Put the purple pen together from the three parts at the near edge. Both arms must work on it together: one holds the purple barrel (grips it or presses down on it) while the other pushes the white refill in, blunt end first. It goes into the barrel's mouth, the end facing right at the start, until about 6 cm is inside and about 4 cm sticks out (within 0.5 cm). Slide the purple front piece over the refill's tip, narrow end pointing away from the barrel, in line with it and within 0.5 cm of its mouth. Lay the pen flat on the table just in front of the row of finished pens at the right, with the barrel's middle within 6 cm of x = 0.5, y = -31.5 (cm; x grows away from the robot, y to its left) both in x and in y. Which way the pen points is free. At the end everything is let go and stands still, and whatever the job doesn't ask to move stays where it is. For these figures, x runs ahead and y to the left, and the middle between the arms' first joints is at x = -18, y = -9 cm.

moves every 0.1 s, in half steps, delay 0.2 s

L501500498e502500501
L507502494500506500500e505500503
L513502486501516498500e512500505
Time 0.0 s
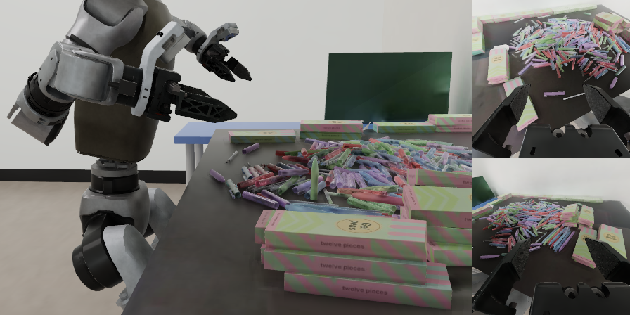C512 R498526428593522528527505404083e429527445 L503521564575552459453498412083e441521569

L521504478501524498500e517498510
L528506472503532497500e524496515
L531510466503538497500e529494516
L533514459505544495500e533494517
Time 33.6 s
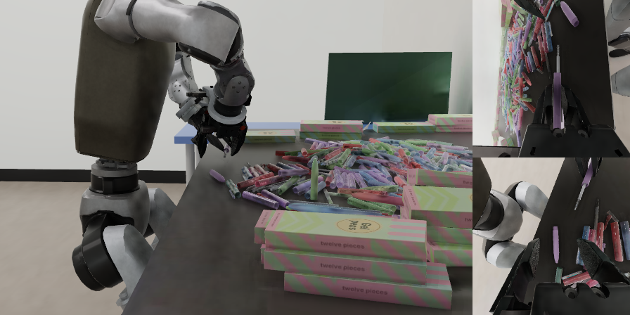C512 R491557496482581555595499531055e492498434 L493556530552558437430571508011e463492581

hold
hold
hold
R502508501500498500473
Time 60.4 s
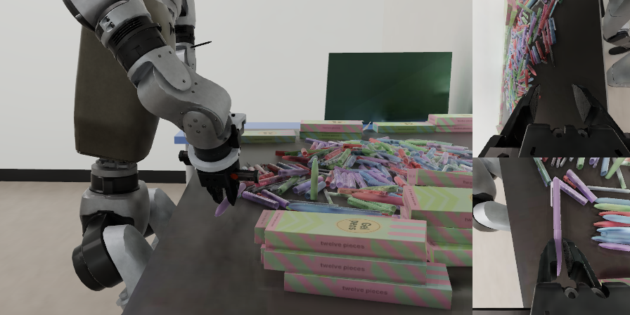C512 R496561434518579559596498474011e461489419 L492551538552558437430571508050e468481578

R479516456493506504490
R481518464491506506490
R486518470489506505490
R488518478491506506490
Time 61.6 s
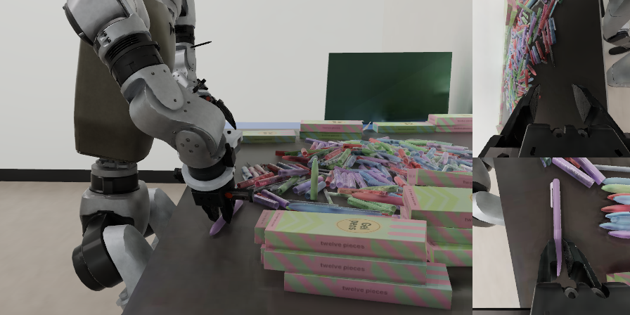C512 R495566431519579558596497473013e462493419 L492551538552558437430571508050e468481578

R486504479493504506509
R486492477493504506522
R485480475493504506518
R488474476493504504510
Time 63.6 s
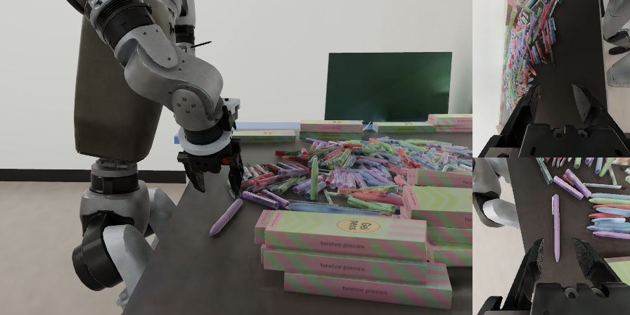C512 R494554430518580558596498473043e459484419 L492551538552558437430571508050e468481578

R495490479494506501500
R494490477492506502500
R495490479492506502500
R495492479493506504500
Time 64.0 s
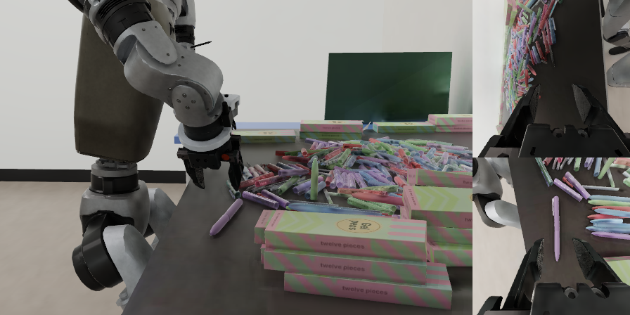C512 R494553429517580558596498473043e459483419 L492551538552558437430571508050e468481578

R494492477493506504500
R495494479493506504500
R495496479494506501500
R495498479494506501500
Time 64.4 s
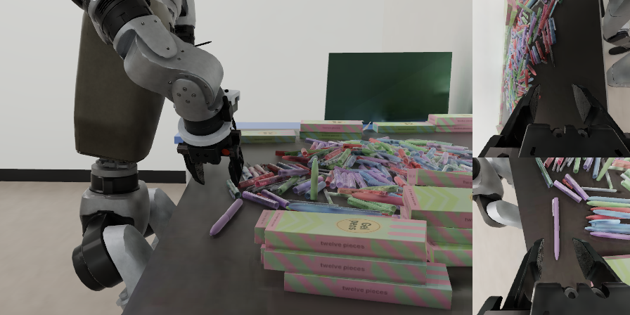C512 R494551429517580558596499473043e459482420 L492551538552558437430571508050e468481578

R493498479494506501500
R492502477493506504500
R490502478493506504500
R490502478493506504500
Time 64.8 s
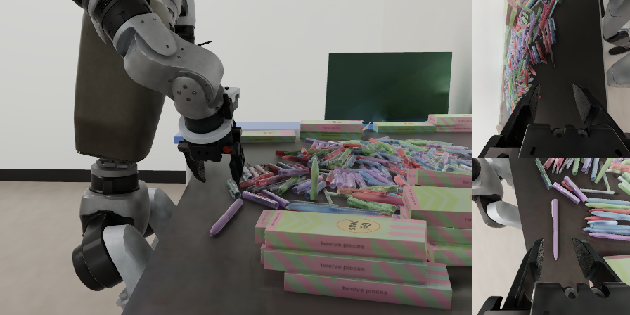C512 R494551429518579558596498473043e459482420 L492551538552558437430571508050e468481578

R491502480493506504500
R491502480493506504500
R490502478493506504500
R490502476493508506500
R492502475493508504500
R492502475493508504500
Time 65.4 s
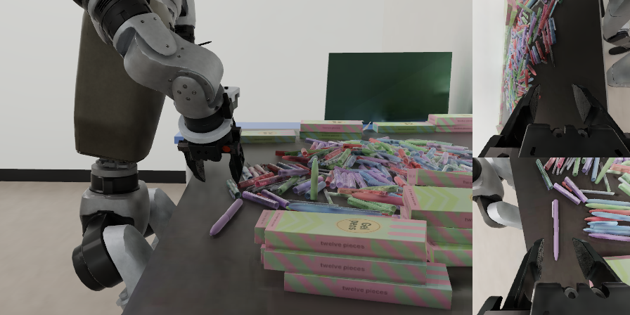C512 R494551430518579558596498474043e459481420 L492551538552558437430571508050e468481578

R492504475493506504500
R490504478493506504500
R490504478493506504500
R491502480493506506500
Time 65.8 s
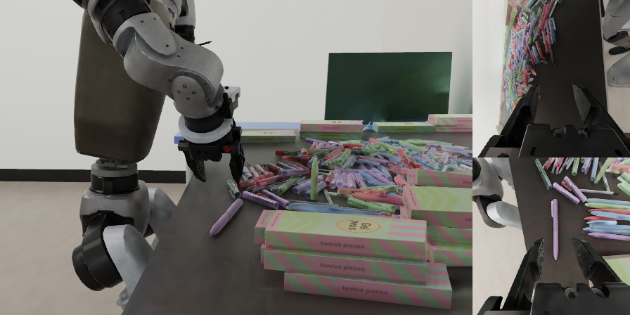C512 R494551429518579558596498473043e459481420 L492551538552558437430571508050e468481578

R488504478493506506500
R490504478493506504500
R493502479493506504500
R491502480493506504500
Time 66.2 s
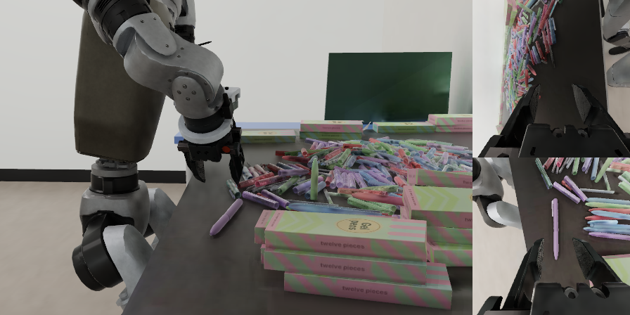C512 R494551429518579558596498473043e459482420 L492551538552558437430571508050e468481578

R490502478493506504500
R490502478493506504500
R492502477493506504500
R492502477493506504500
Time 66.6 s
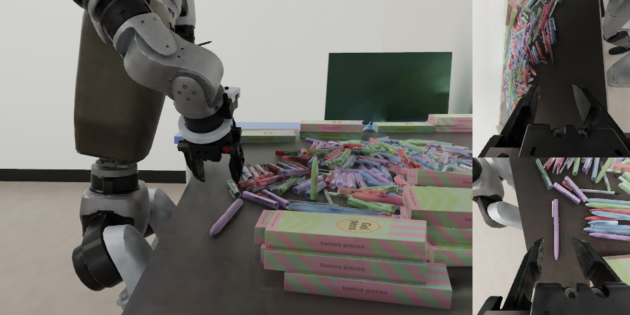C512 R494551430517579558596498474043e459481420 L492551538552558437430571508050e468481578

R492502477493506504500
R492502477493506504500
R492502477493506504500
R492502477493506504500
R492502477493506504500
R492502477493506504500
R494504483495506503500
R492504485495506503500
R492504485495506503500
R492502485495504503500
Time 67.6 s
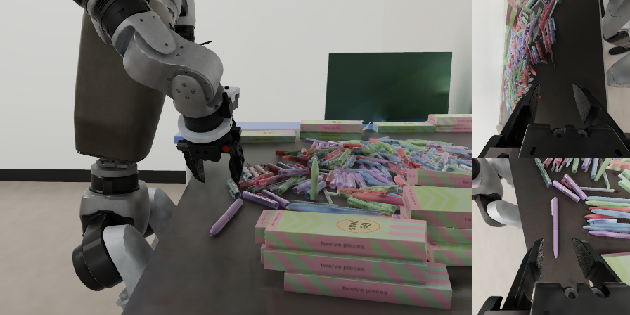C512 R494551429518580557596498473043e459481420 L492551538552558437430571508050e468481578

R492502485495504503500
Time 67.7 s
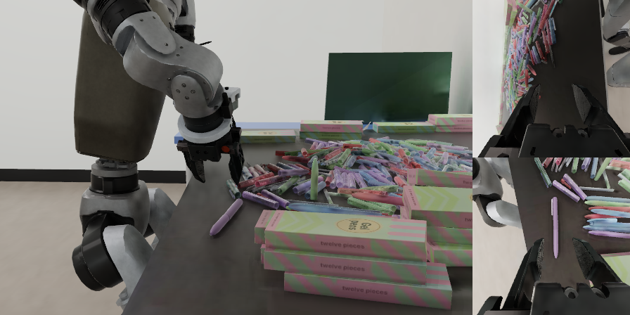C512 R494551429518580557596498473043e459481420 L492551538552558437430571508050e468481578

done
